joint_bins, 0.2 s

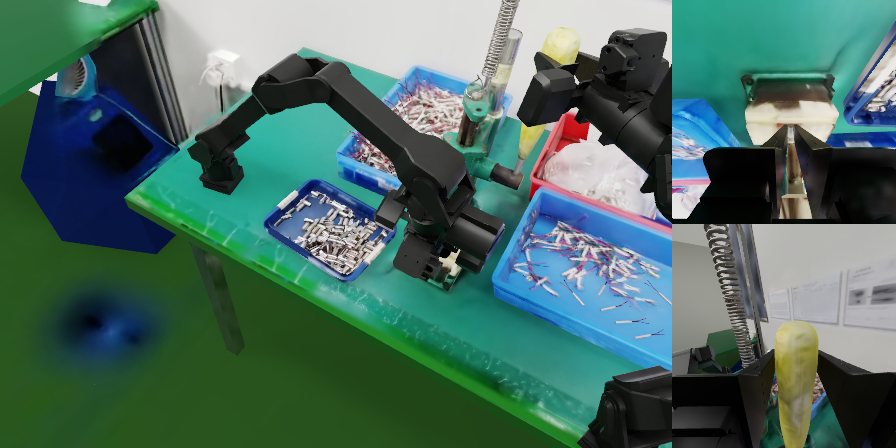R joints -27 57 53 4 -9 6, 194 -95 393, 46 89 1, 88 -46 -11, 39. L joints -14 133 110 -69 -25 87, 108 -34 58, 43 6 -90, -11 99 2, 5. Camera -417 -260 752, 49 42 -76, 65 -76 0

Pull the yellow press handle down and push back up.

157 106 98 160 155 94 101 128 128 128 128 128 128 0
